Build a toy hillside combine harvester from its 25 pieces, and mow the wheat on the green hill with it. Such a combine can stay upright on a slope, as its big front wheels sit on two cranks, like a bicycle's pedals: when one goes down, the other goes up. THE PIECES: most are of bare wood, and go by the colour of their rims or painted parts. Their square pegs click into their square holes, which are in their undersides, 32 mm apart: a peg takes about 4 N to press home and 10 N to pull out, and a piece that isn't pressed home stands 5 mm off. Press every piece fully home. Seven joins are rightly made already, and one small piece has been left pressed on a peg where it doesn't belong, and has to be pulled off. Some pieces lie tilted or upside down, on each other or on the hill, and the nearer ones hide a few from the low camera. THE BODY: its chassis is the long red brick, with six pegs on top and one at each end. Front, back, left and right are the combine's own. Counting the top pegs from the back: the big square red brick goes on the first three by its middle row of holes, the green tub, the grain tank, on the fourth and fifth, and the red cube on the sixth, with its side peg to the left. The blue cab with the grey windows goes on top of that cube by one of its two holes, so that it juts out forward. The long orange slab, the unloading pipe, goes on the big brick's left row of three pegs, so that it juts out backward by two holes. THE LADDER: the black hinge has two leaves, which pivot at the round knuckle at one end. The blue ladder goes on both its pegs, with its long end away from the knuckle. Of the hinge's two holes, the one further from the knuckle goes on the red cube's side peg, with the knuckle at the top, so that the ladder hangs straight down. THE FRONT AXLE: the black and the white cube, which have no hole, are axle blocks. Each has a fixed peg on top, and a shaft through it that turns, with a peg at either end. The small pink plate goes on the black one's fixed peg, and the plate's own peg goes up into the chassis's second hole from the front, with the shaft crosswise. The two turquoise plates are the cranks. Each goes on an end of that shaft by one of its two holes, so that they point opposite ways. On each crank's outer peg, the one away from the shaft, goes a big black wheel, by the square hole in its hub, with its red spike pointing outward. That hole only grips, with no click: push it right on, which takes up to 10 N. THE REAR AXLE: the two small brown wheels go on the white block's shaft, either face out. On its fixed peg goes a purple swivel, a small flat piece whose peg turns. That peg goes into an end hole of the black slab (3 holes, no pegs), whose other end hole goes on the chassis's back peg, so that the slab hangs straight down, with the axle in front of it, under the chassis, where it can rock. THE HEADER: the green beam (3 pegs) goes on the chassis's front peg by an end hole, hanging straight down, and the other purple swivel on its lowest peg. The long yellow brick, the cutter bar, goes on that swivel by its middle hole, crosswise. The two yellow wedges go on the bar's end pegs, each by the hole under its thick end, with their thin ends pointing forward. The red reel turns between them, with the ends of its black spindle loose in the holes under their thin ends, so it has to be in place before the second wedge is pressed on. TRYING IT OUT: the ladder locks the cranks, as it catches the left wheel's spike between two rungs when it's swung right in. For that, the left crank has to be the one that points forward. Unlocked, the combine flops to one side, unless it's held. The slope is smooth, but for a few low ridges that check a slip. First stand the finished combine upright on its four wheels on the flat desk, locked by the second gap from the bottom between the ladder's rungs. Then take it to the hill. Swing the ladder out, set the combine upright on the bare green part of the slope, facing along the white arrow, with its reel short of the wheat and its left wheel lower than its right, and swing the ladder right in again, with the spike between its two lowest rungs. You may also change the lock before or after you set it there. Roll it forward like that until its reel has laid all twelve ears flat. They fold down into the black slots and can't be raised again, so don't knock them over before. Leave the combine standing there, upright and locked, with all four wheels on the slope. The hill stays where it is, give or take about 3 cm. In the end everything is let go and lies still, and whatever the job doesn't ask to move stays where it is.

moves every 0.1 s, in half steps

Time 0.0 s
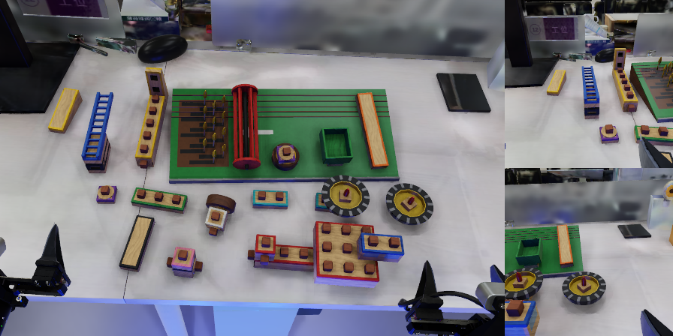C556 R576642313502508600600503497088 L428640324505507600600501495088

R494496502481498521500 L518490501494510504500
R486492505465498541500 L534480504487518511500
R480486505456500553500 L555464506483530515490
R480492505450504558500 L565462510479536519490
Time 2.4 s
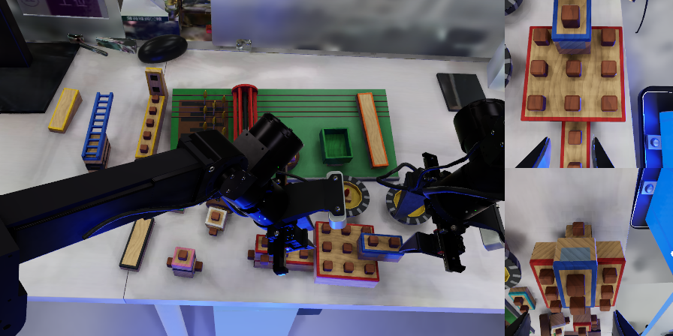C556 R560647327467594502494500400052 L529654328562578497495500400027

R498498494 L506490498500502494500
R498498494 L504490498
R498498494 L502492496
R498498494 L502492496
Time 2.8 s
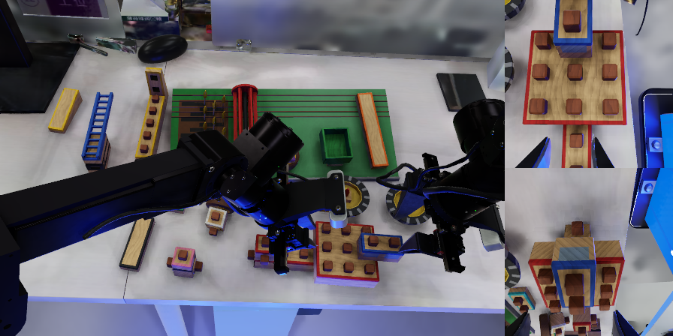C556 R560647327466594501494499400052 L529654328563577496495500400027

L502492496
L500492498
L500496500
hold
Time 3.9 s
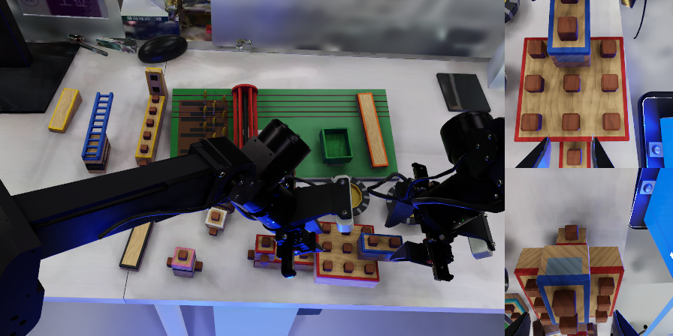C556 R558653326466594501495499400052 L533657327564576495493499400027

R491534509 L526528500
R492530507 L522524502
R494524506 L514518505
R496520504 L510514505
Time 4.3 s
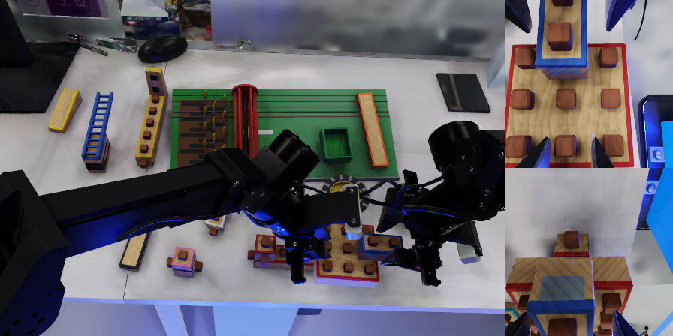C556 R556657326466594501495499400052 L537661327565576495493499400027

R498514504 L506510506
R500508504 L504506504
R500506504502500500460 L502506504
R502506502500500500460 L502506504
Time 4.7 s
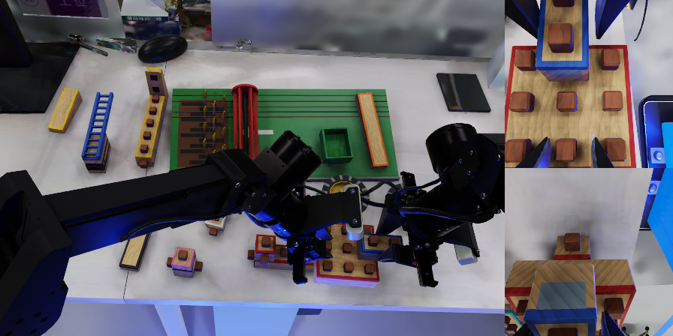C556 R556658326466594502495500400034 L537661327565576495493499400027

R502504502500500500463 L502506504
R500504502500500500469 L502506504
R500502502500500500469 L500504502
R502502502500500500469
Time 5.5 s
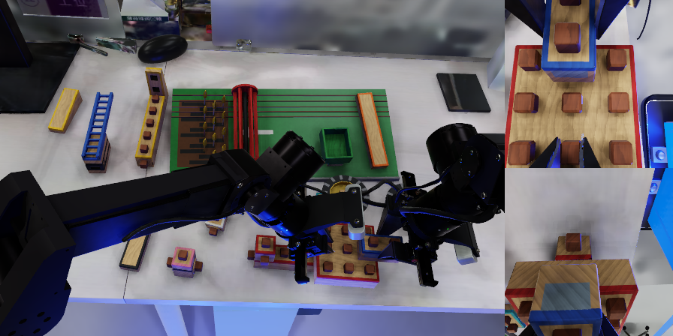C556 R556658327466594502494500400031 L537662328564577496494500400013

L500500498498502500487
hold
hold
hold
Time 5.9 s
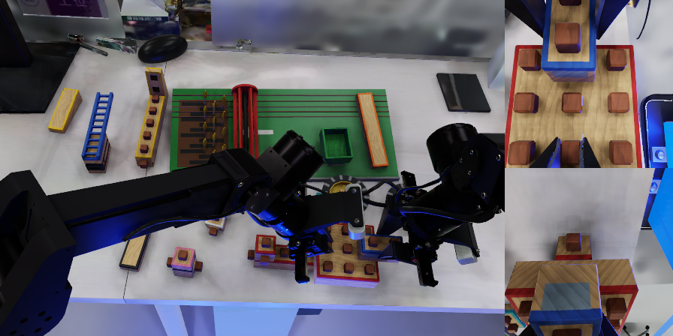C556 R556658327465594501494499400031 L537662328564577496494499400013

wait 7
R500500502 L496508496498500502490
R500498502 L492516495496500506490
R500496502 L490522495497500508490
R500496502502500502490 L487524493497500508490
R498494502 L485530491495498510490
R498492504 L483536489495498512490
R496490504504500502490 L479542487493498515490
R496488504 L477548488493498517490
R496486506506500504490 L473554486491498519490
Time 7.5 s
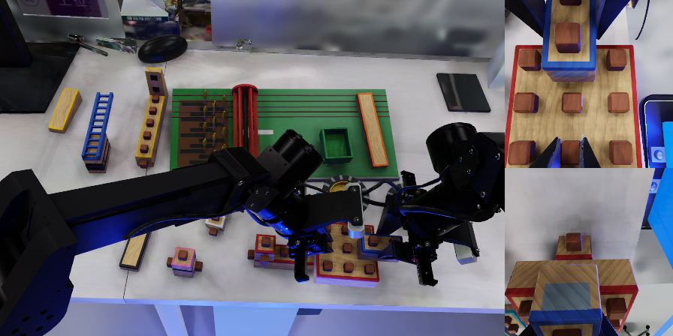C556 R556658327465594501494499400031 L537662328564577495494499400013

R494484506506498504490 L471562484489498521490
R495480508506500504490 L469566482490498523490
R493478509508500505490 L465572480490498527490
R493476509508500505490 L462578479490496529490
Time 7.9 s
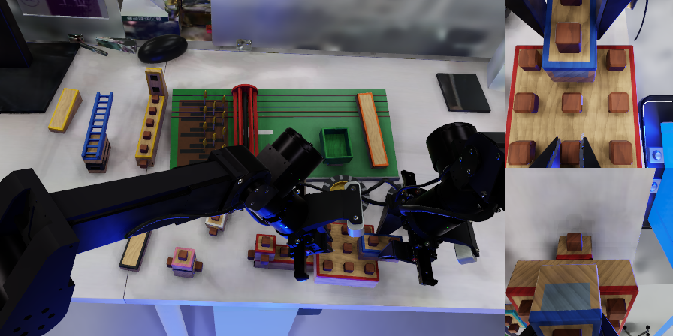C556 R556658327465594501494499400031 L537662328564576494494498400013

R493474511508500505490 L458584477488496531490
R491474511509500507490 L456590475488496533490
R491470511511498507490 L454594475486496533490
R489468511511498507490 L452600473487496537490
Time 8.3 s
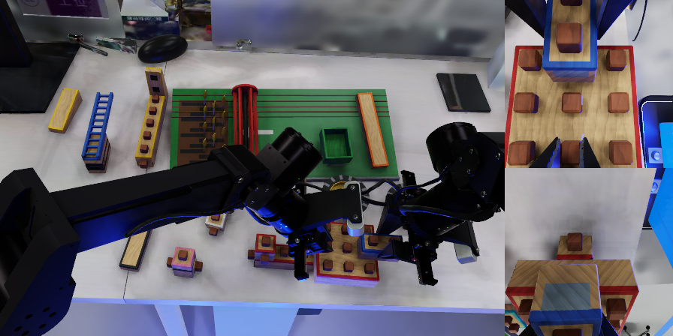C556 R556658327466594502494500400031 L538662328564576493493497400013

R500500500500500500490 L500500500500500500490
L500500500
R500496502 L494518494496500506490
R500496502 L494518494496500506490
R500490502 L494516494496500506490
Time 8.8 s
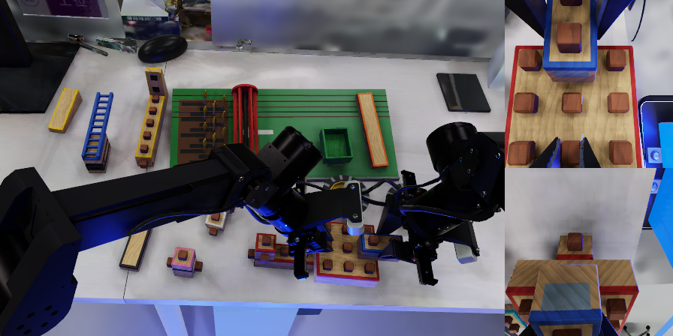C556 R556658327466594502494499400031 L538662328565576493493496400013

R500484502 L494514494496498506490
R500486500 L494514494498498506490
R498486502 L492516495498498506490
R498488502 L492516497498498506490
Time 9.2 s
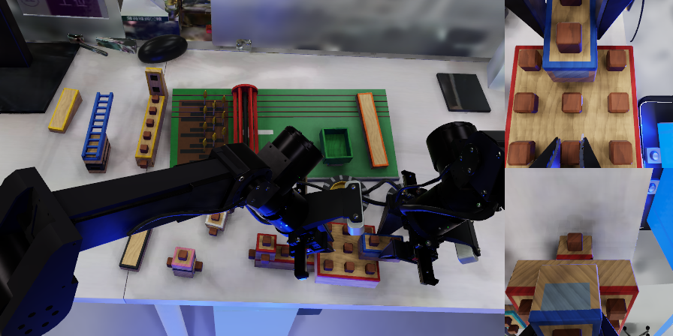C556 R556658327466594501494499400031 L538662328565576492492496400013

R498488502 L492516497498498506490
R498488502 L492516497498498506490
R498488502 L492516497498498506490
R498488502 L492516497498498506490
R498490502 L492516497498498506490
R496490502 L490518497499498508490
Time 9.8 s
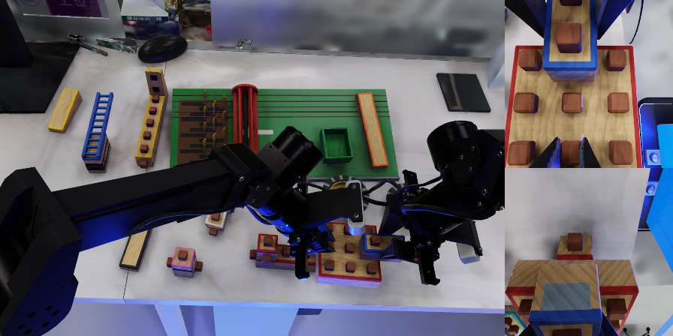C556 R556658327467594501494498400031 L538661328565575492492496400013

R494492504 L488518497499498508490
R494494504 L488518497499498508490
R494494504 L488518497499498508490
R496494504 L488518497499498508490
R494494504 L486526495497498510490
R494494504 L481532493497496514490
R494494504 L477538492495496516490
R494494504 L478540494495496516490
R492492505 L475546492495498518490
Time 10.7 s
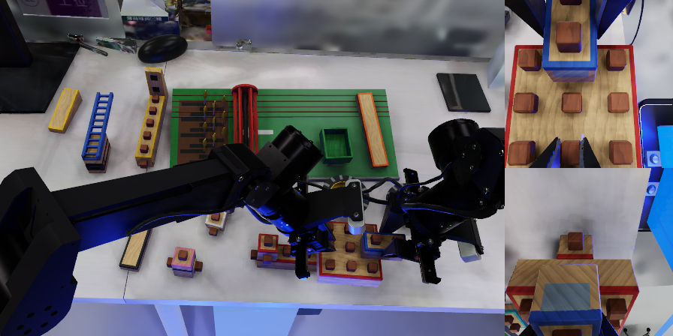C556 R557657327467594501494499400031 L538661328566575492493496400013

R492492505500498506490 L471552488493498521490
R490490505500498504490 L469560486492496523490
R488490505502498502490 L465566484492496525490
R488490505506498504490 L463574483490496529490
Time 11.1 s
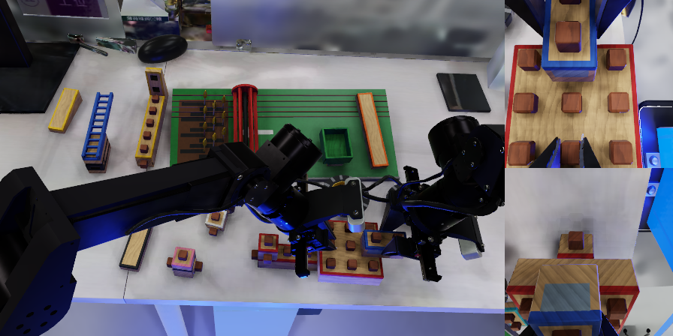C556 R557656327468595501494499400031 L538660328567574492493495400013

R488488503508498505490 L461578481490496531490
R488488505509498509490 L456584479490496533490
R488486507509498511490 L452588479488496533490
R487484509507498514490 L450596477488496537490
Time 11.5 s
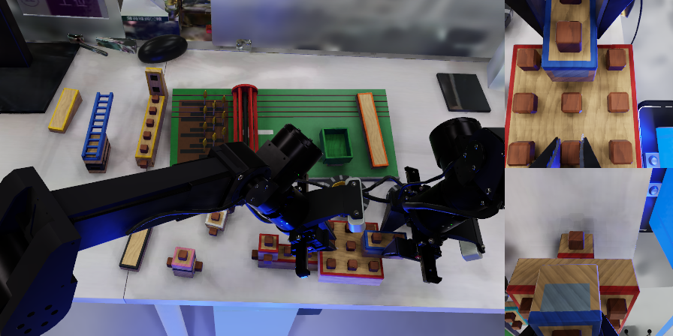C556 R557656327467595503494501400031 L539660328567574491492495400013

R485482509505498514490 L446600476487496539490
R481478509503498512490 L444606476487494541490
R479478509503498510490 L440610474485494543490
R486488507504498504490 L440606472485494541490
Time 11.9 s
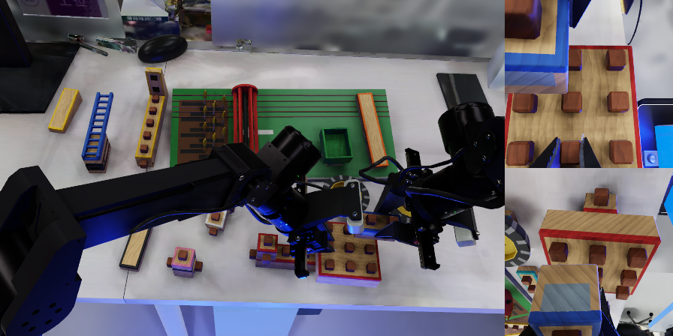C556 R552649331458590510495508400031 L538662328566575490493494400014

R511524485491502489490 L438610470485494543490
R500500500500500500490 L500500500500500500490
R500500500
R506512496496502496490 L494520494496500506490
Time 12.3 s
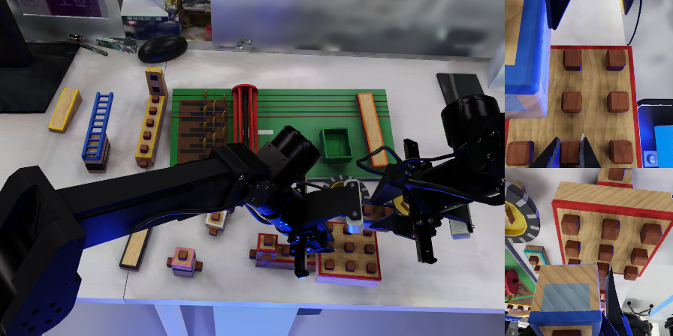C556 R550645333452587514496513401031 L538662328566575490493494400014

R517528489491502489490 L492518495496500506490
R519532487489504487490 L492518495496500506490
R519526487489504487490 L492514495496500506490
R519522487489504487490 L492510495496500506490
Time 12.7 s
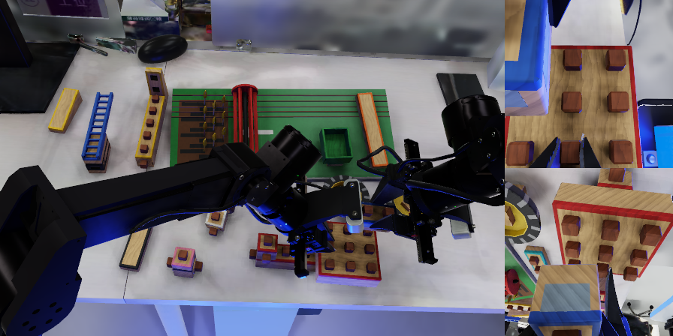C556 R550645333453587514496513401031 L538662328566575490493493400014

R515518489489502491490 L492512495496500506490
R513518491491502491490 L494512494496500506490
R513522491491502491490 L494512494496500506490
R513524491491502491490 L494512494496500506490
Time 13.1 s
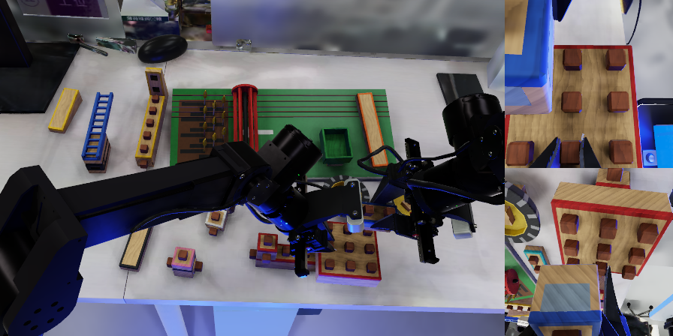C556 R550644332453587513496513401031 L538662328565575490492493401014

R513522491491502491490 L491512493
R513522491491502491490 L491512493
R511518491491502493490 L494512494
R506512494496502496490 L494510494
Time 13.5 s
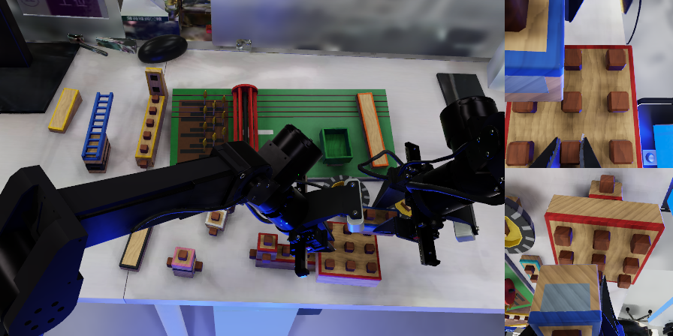C556 R551646332456589511496510401031 L538662328565575490492493401014

R504508496 L494510494
L494510494
L494510494
L494510494
R500498502 L502492504506498500490
L509476511512496495490
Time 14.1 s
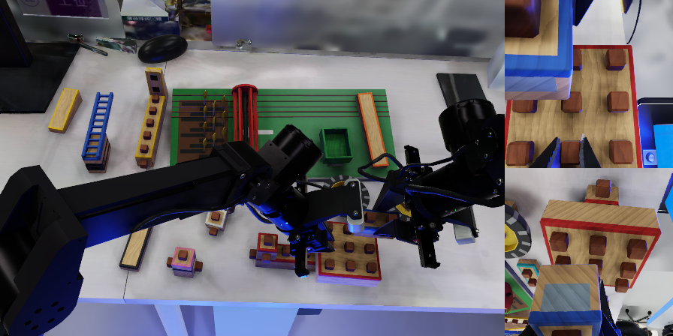C556 R552647331457590510496509401031 L538662328565575490492494400014

L509478511512498495518
L507480512508498495518
L507480514508498493514
L509482519510496493500
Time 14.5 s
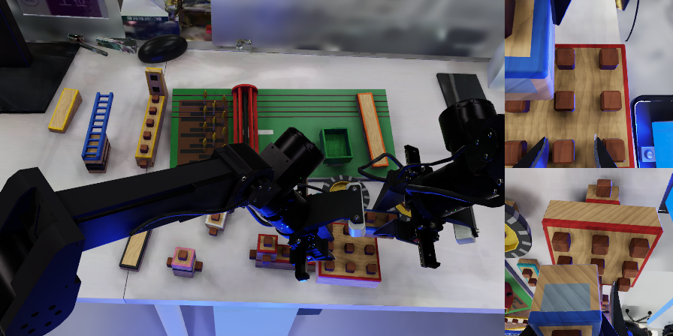C556 R552647331457590510496509401031 L538662327564576489492493401030

L509482521512496493500
L509482521510496493500
L509482519510498493500
L497472514506498494500
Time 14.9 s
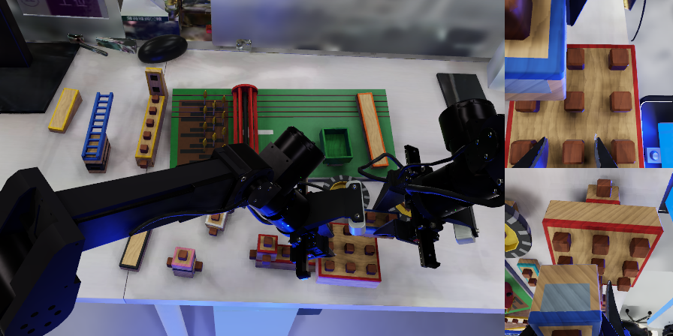C556 R552647331457590510496509401031 L538662329564576493494496400030

L483462513504500494500
L463458511
L446462508502504498500
R484500503498500498490 L430464503
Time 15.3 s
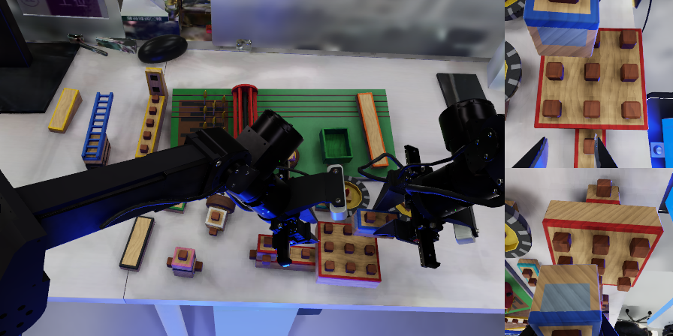C556 R551647331457590511496510401031 L529656332564577496495498400030

R470500506 L418462502500506498500
R453500509494500496490 L405462494500506496500
R445502510492502497490 L393462491500506496500
R428504505492504497490 L386464482500506496500
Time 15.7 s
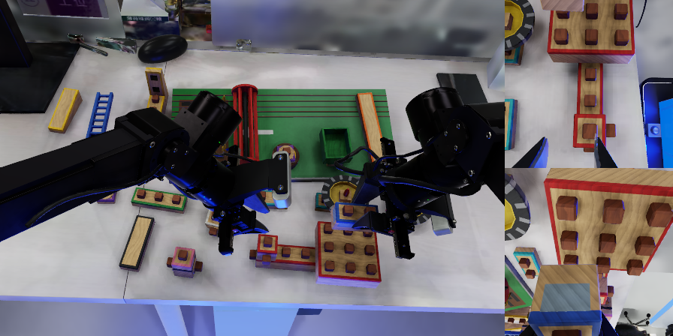C556 R542646333459591508497508400031 L509650332563577496496499400030

R418504504490504497490 L386466474500506496500
R404504501492506497490 L395472463498506494500
R400506497492506495490 L403474457497506492500
R403508491492506495490 L419478453497506490500
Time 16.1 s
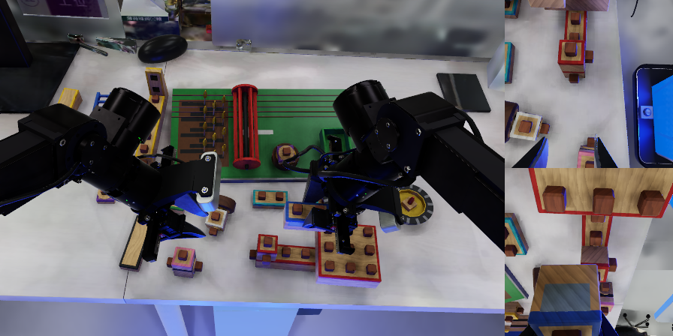C556 R523646333462592505497504400031 L487646327564577496496498400030

R411512488492508497490 L433480455499506490500
R427516487494508496490 L468486470499506492500
R435518488496506498490 L495490484499506492500
R459526493 L508492493499504492500
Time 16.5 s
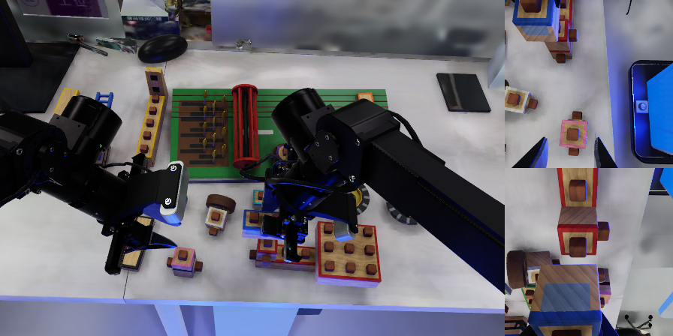C556 R509649330463593503494501400031 L479645323565576496495499400030

R480534497 L508492495498504494500
R496528500 L508490495500504494500
R500520504 L508490495500504494500
R500512504 L506494498
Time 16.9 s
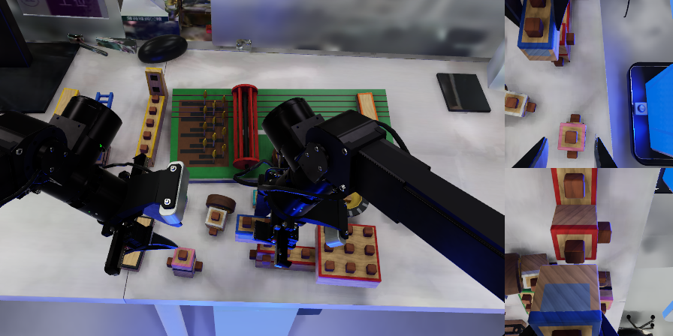C556 R508652330463593504493501400031 L480645322566575495494498400030

R502512502 L504496500
R502510500
R502510500
R502510500
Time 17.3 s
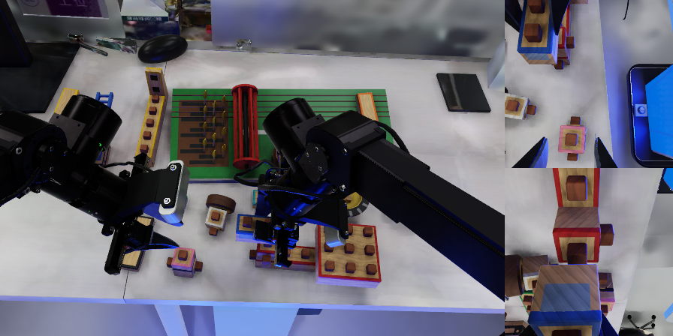C556 R508653331463593504493501400031 L480644322567574494493499400030

R502508498
R502506498
hold
hold
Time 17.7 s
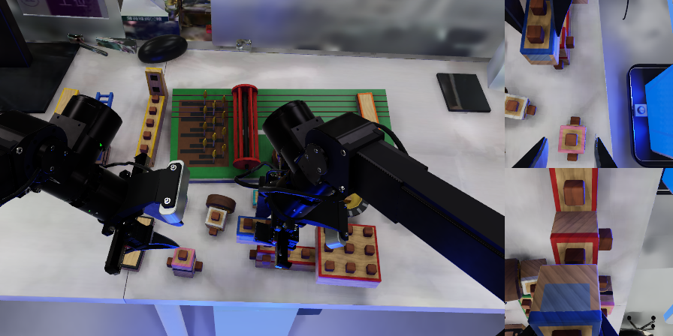C556 R508654330464593503493501400031 L480644322567574494493498400030

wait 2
R500504498
R502508498
R502508498
R502506498
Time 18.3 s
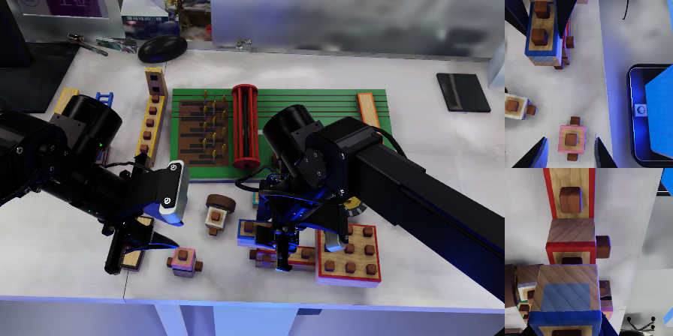C556 R509656330464593503493500400031 L480644322567574494493498400030

hold
hold
R500494500
R500494500
R500496500
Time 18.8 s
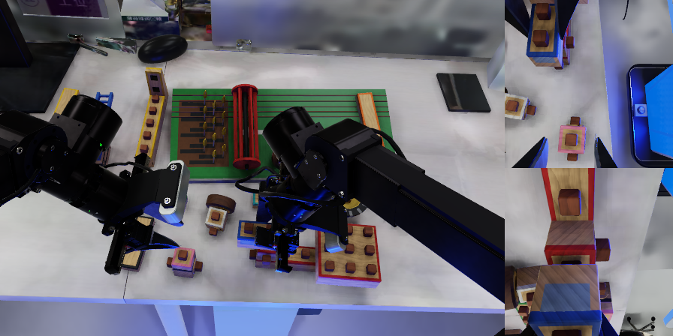C556 R509656330464593503493500400031 L480644322567574494493498400030

R500500500
R500502500
R500504500
R500504500
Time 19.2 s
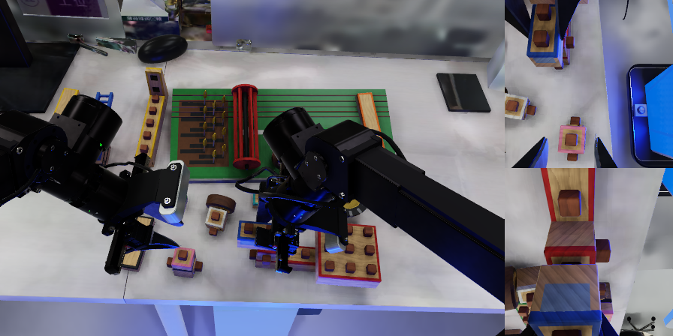C556 R509656330464593503493500400031 L480644322567574494493498400030

R500504500
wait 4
R500502500
R500504500498498500490
R502510500
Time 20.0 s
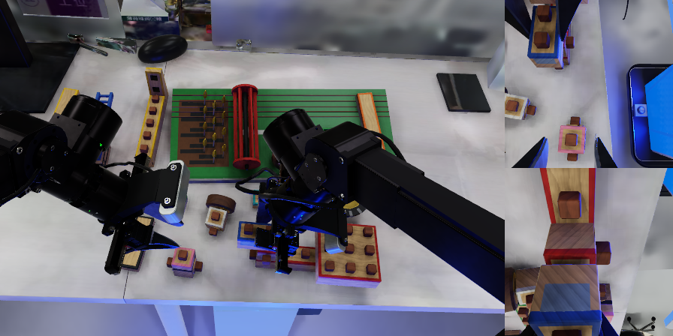C556 R509657330464593503493500400031 L480644322567574494493498400030

R502514498496500498490
R502518496496500496490
R506522496494500494490
R508526493494500494490
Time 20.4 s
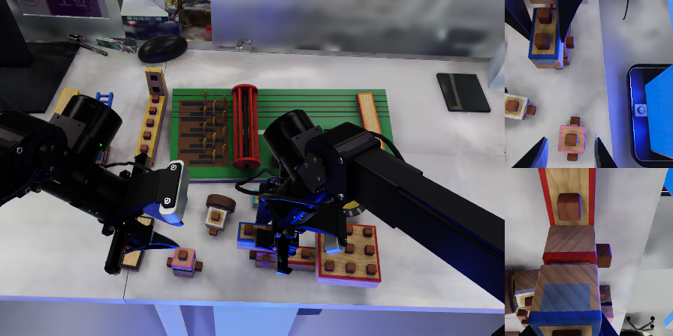C556 R509658330463593502493500400031 L480644322567574494493498400030

R507526491494500494490
R509528489493500492490
R511530489491500491490
R511528489491500491490
R513534487489500491490
R515538485489500489490
R500500500500500500490
hold
R500506498
R502506500
R502504500
R502502500
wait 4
R502502498498500498519 L503506518506500498500
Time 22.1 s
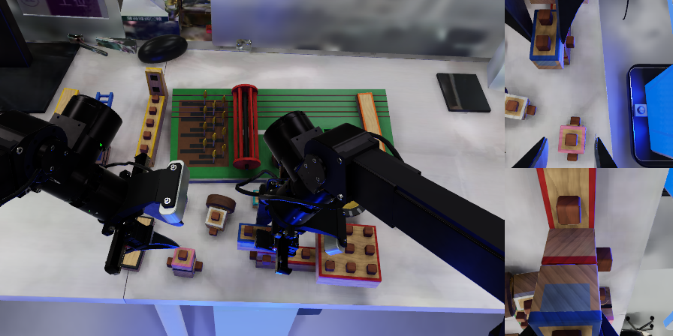C556 R509658330464593502493499400032 L481644323567574494493499400030

R500502500498500498519 L505512538512500493500
R500500500500500500515 L508520562521500491500
L509524574527500490500
L512526587531500488518
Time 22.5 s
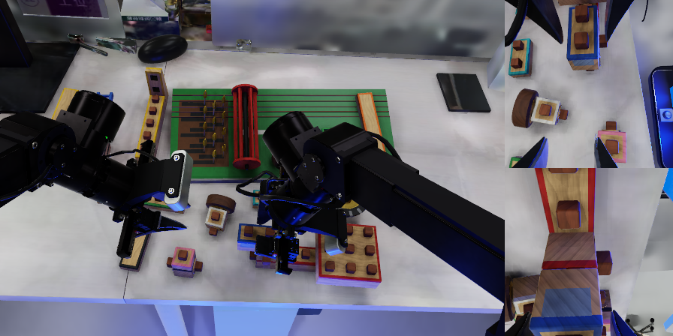C556 R509659330465594501493499400048 L482649334570571503493511401034

L513526597535500488518
R506482500 L528524612533498488513
R512466499 L542518621529494490505
R524452504506490498500 L566508616517488491500
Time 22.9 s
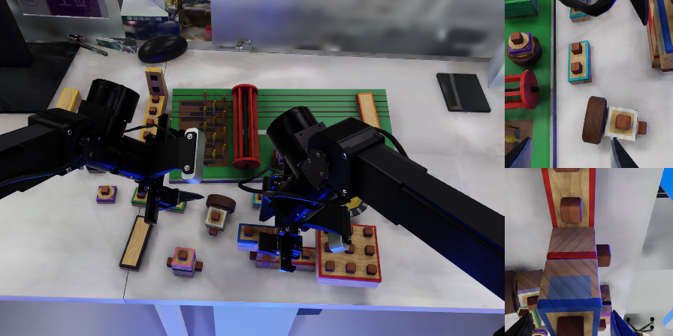C556 R510655330464593502494500400048 L488654354575564516497528404051

R535450510510482495500 L583502605505482492500
R551454517519468491500 L592502584498480494500
R562458522525458486500 L591506572492478497500
R572460525531446482500 L582514557492480497500
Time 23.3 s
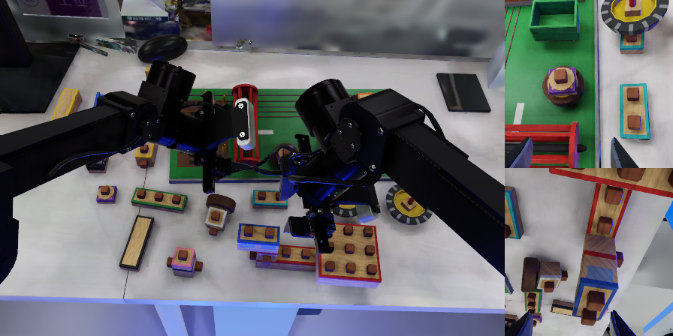C556 R520646334468594507514512402048 L507656369576562521506525403051

R578462527533438478500 L573522545494482496500
R576468531534432474500 L556528534498488498500
R573472535534430474500 L548530529502492500500
R569482547534430474500 L526516522502494500500
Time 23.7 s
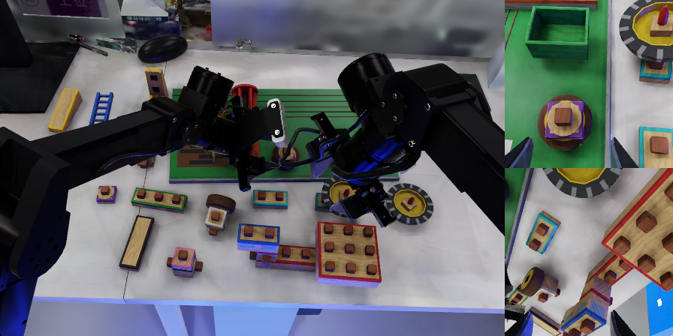C556 R534640341476596515554526420048 L518662373575562522511522403051

R566486560536432471500 L507502516504494500500
R562496580538434469500 L499492512504494500500
R561506596538434469500 L497492512504496500500
R560514610540436467500 L497492510504496502500
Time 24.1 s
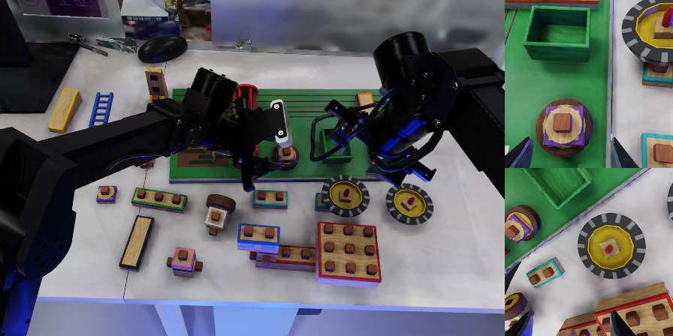C556 R546640356483594529585528455048 L519663374576562523511522403051

R558518620542438465500 L497494510
R559520624542446463500 L496496506
R558522620540450463500 L498496504
R556522608534458466500 L498496504
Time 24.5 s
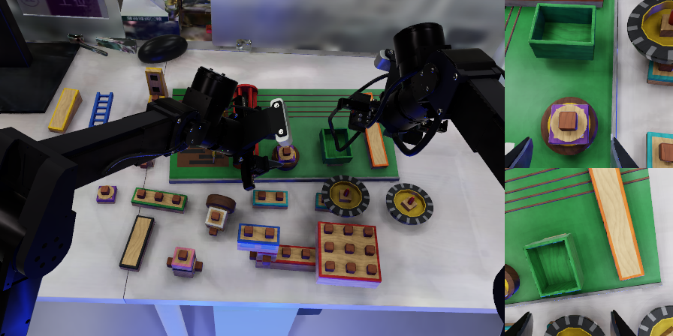C556 R557646378490589545598515492048 L519663375575562524512523403051

R551522601530462468500 L500496502
R544524587524470472500 L500496502
R537528578520476477500 L500496500
R520534563515486485500
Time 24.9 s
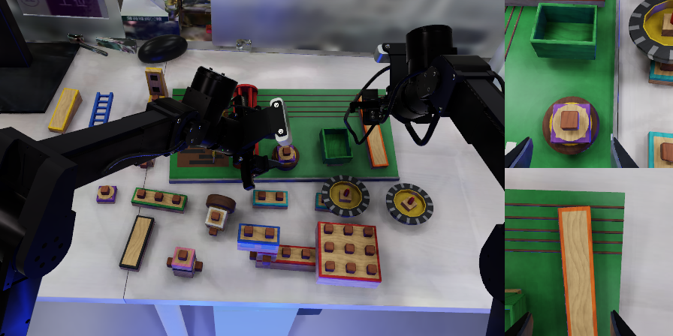C556 R566653392495584554600500510048 L519663375575562525513523404051

R506540552509492491500
R498522532506496496500
R499502516
R499490510506500500500
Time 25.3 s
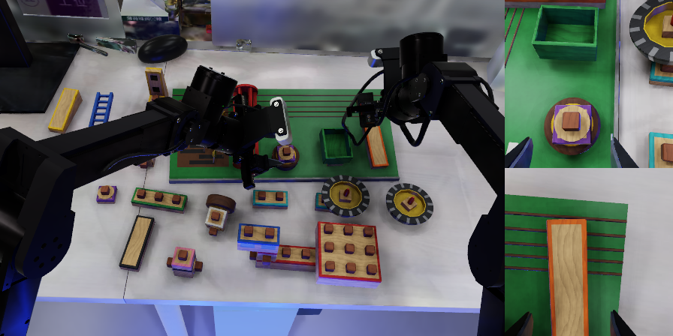C556 R567659396495583555599497512048 L519662375575562525513523404051

R499490508
R499492508
R498494506
R498494504
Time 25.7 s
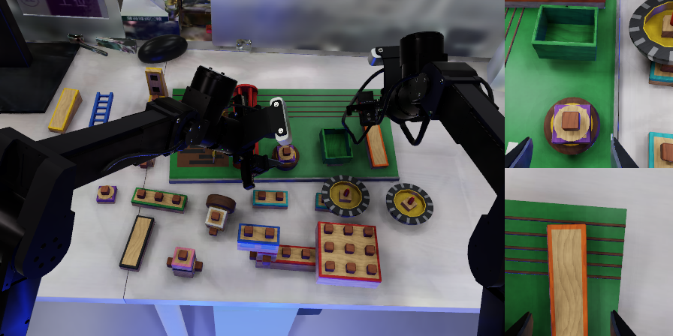C556 R567658397496583556599497512048 L519662375575562525513523404051

R498496502
R500496502
hold
hold
R493510511502498500500 L513506507502500498500
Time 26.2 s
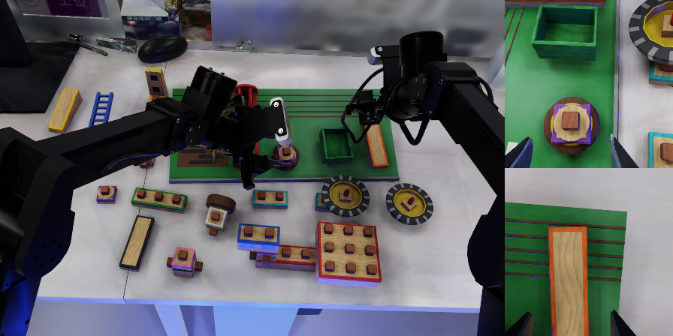C556 R566658398495582557599497512048 L519662375575562525513523404051

R485520521502496502500 L525514512
R488532527 L533524514
R494540522 L533532510
R497534520 L527528508
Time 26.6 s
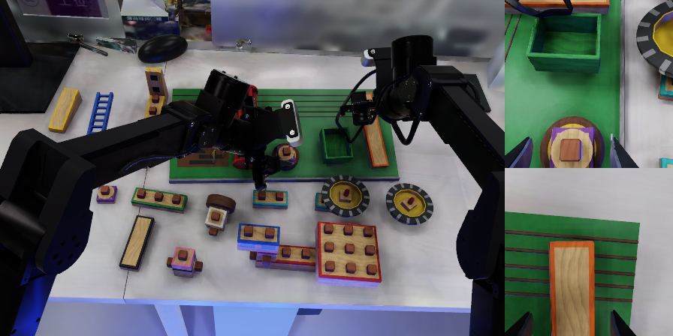C556 R565663402495582557599497513048 L524665377575561525513524404051

R497526518 L521522509
R497520512 L515518507
R499516508 L510516505
R498510506 L506512504
